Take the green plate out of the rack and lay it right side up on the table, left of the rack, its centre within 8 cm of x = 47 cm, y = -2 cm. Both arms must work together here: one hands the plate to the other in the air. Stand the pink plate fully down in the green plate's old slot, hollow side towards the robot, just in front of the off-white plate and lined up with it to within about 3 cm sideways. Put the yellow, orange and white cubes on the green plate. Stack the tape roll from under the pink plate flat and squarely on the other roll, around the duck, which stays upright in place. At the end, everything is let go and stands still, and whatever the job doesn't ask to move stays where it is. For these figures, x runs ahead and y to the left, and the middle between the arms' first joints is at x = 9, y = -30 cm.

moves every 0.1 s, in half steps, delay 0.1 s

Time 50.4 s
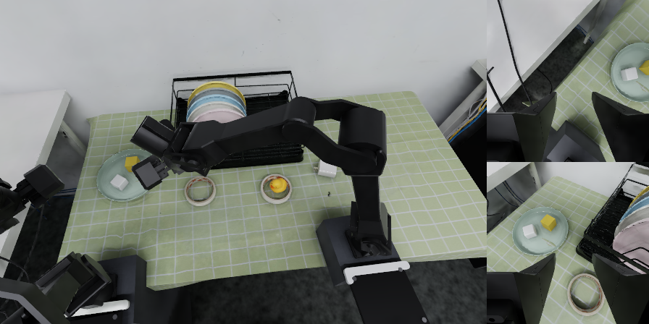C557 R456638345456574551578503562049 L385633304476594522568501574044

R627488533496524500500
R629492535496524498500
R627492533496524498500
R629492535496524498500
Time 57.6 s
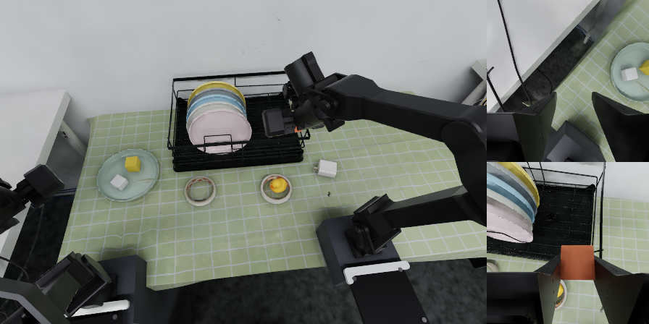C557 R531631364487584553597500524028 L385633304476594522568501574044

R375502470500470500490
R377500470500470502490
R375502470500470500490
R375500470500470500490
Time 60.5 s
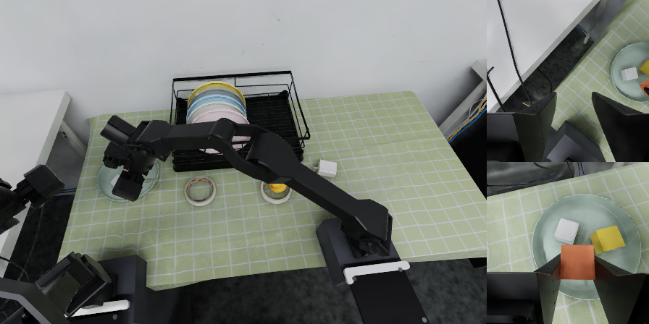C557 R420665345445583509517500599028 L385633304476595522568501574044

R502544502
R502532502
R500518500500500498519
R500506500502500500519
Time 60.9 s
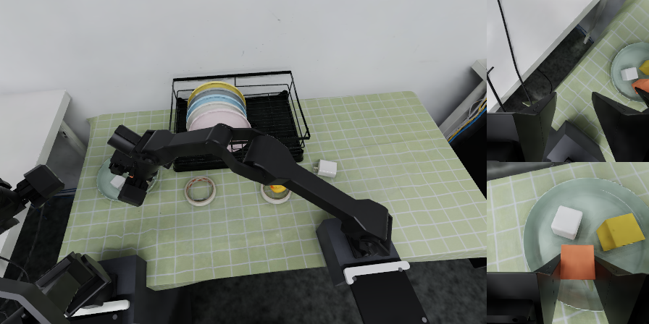C557 R420672345445583509517501599028 L385633304476595522568501574044

R500500500500500500518
hold
hold
hold
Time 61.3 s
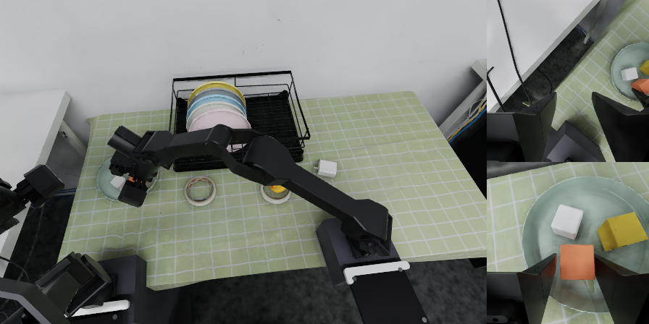C557 R420673345446583509516500599045 L385633304476595522568501574044

hold
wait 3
R502488498
R500472498
R502442500500502500500
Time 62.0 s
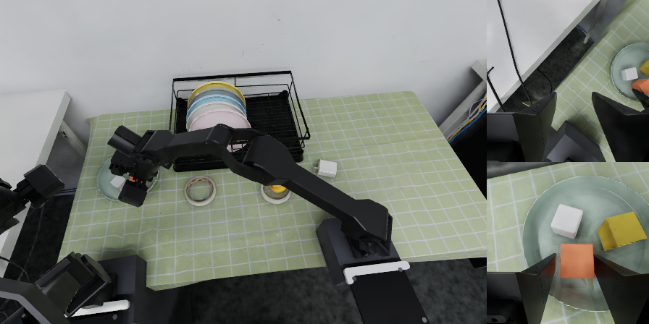C557 R420672345446584509517501599045 L385633304476595522568501574044

R502416496500504498500
R522406484495514489500
R539406472492526483500
R569446462488534479488
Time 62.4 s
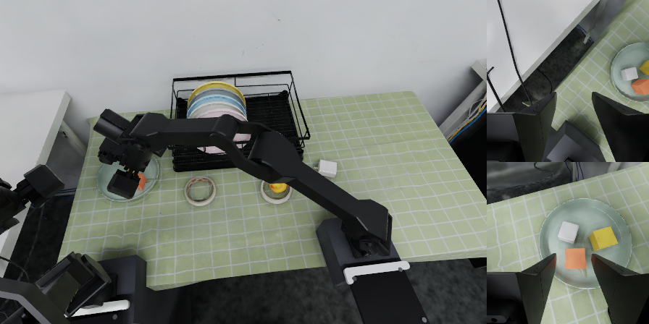C557 R422656343450586510522501597045 L385633304476595522568501574044

R588480454489536477488
R602518457489534477489
R609534462489532477500
R608542472490530481500
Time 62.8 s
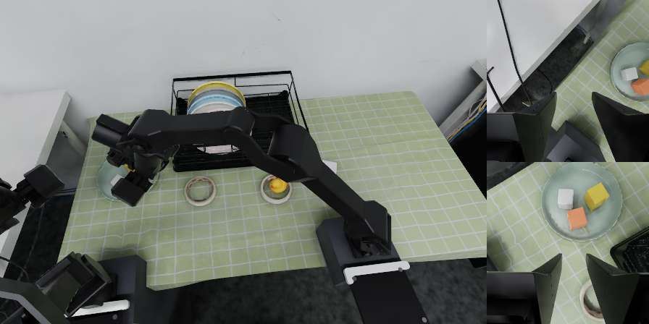C557 R440652334468594514545502589025 L385633304476595522568501574044

R603546476490528481507
R584540483494522485500
R570534488495516489500
R545522491497510494500
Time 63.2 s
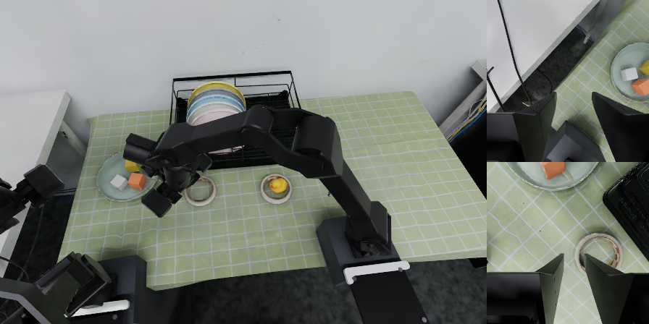C557 R459660330482597513560500580025 L385633304476594522568501574044

R531514495496508496500
R512504499
hold
hold
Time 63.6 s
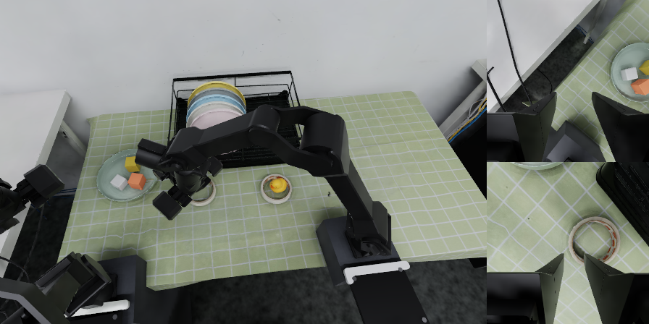C557 R465662329485598513563499578025 L385633304476594522568501574044

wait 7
R498510500
R496518500
R490536503
R487550505
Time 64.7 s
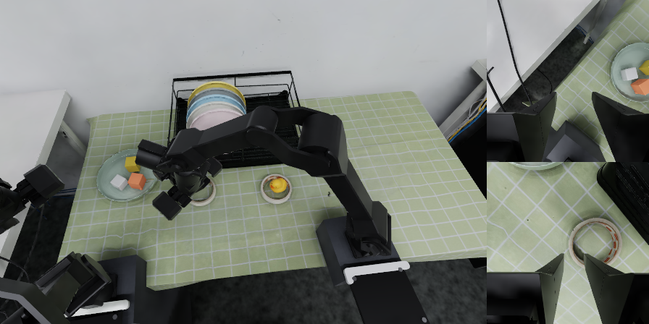C557 R464664329485598513563499577025 L385633304476594522568501574044

R487552505
R489546507
R491532505500500502494
R496522504500500500494
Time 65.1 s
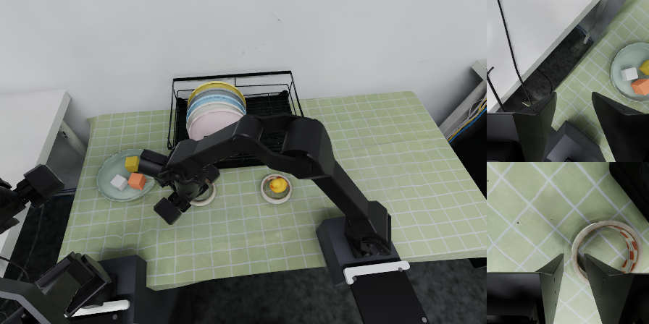C557 R462673330485598513563499577024 L385633304476594522568501574044

R498510502500500500478
R500504502500502500484
R502502500500500500492
R500500500500500500495
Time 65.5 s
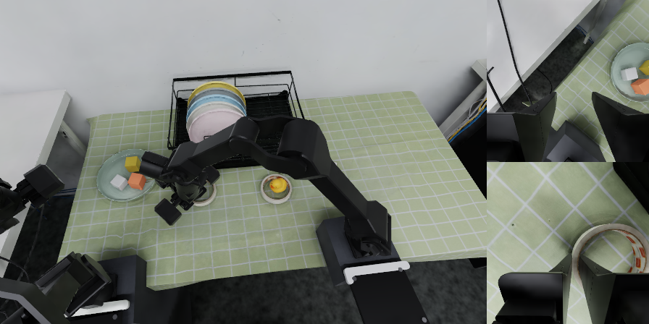C557 R462675330485598513564500577006 L385633304476594522568501574044

R498500500500500500495
R500500500500500500495
hold
hold
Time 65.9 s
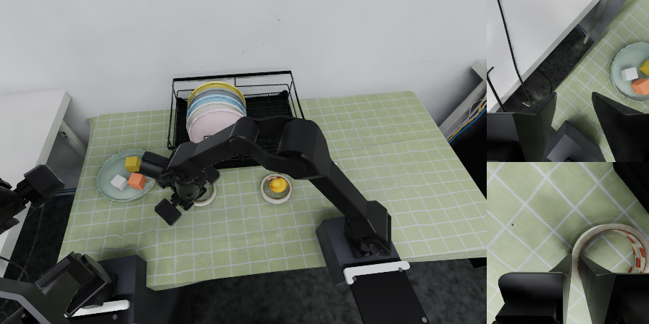C557 R462675330485598513564500577006 L385633304476595522568501574044

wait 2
R500490498
R500478498
R506452501
R516432502
R548434503502504500495
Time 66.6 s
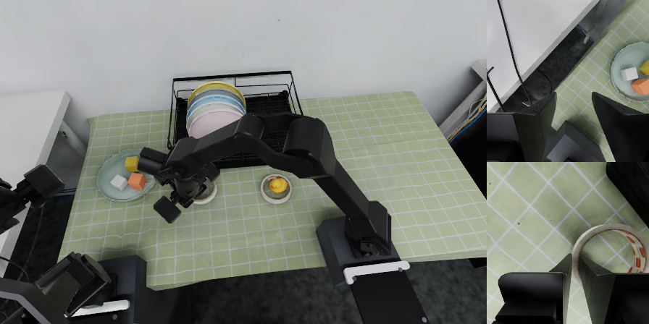C557 R463669330485598513564500577006 L385633304476595522568501574044

R578444505500508500495
R606460506500508500495
R620468508500508500495
R628488507500508500495
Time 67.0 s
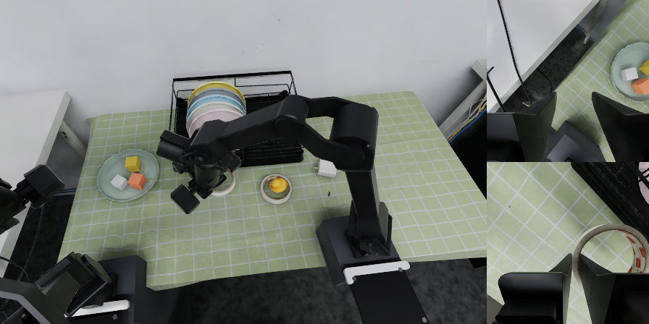C557 R479659331486598514567499574006 L385633304476595522568501574044

R628498507500508500495
R618510507500506500495
R608516506500506500495
R586520504
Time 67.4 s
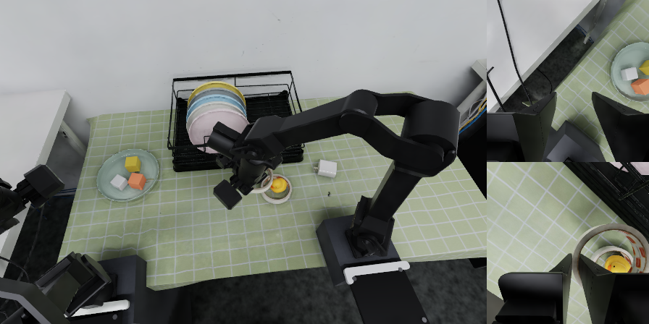C557 R504658332487598514571499570006 L385633304476595522568501574044

R568518504500504500495
R542512503
R526506503
R510502501
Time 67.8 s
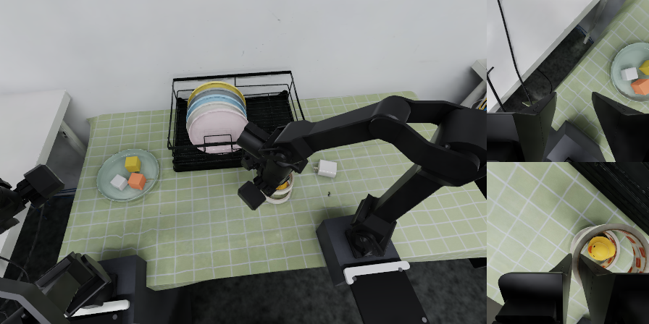C557 R516661333487598514573499569006 L385633304476594522568501574044

hold
hold
hold
hold
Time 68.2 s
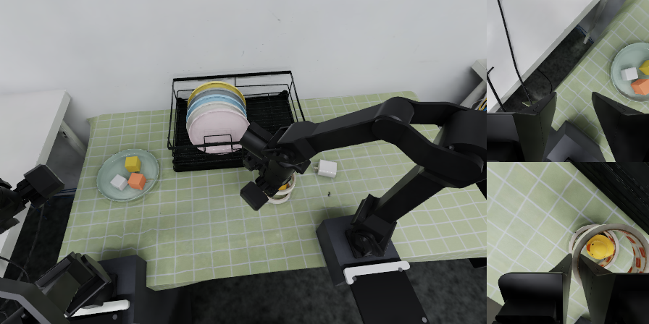C557 R517661333487598514572500569006 L385633304476594522568501574044

hold
R498508500
R496516500502498500495
R494526497
R494530497500496500495
R498532498
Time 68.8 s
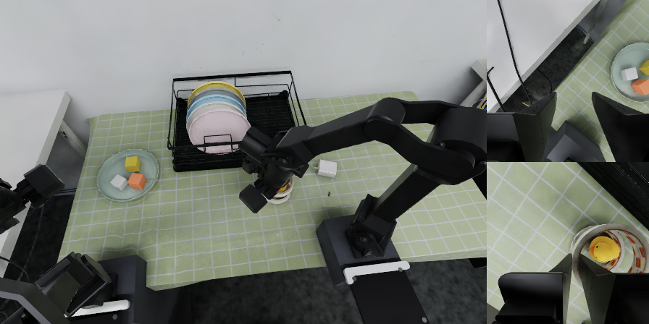C557 R516665332486598514571500570006 L385633304476594522568501574044

R500532498
R500524500
R500516500
R500508500
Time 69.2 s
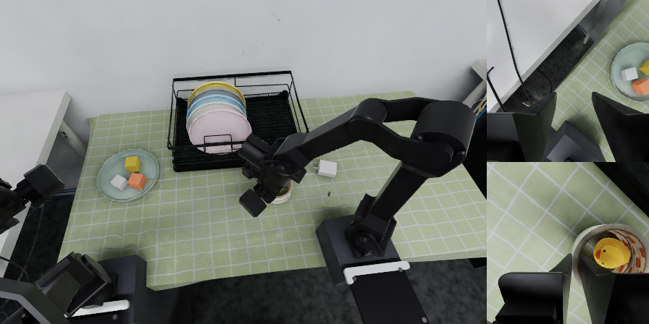C557 R516670332486598514571500570006 L385633304476594522568501574044

hold
hold
hold
R500500500500500500514
R500500500500500500512
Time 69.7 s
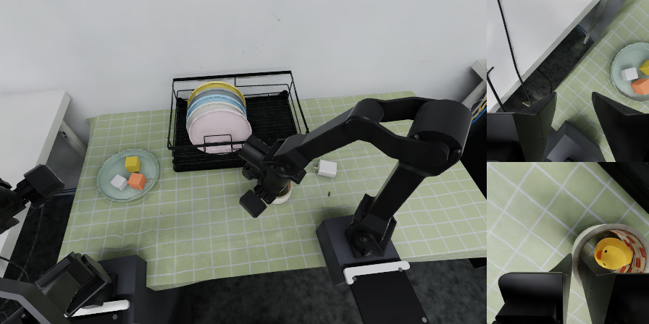C557 R516671332487598514571500570006 L385633304476594522568501574044

R502500500500500498511
hold
hold
hold
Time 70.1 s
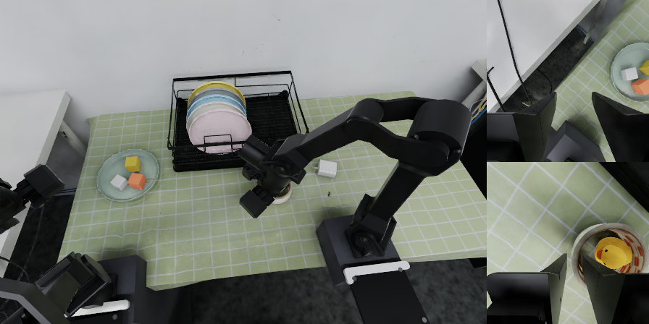C557 R516671332487598514571500571018 L385633304476594522568501574044

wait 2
R498488500
R500478500
R500454502
R504436500
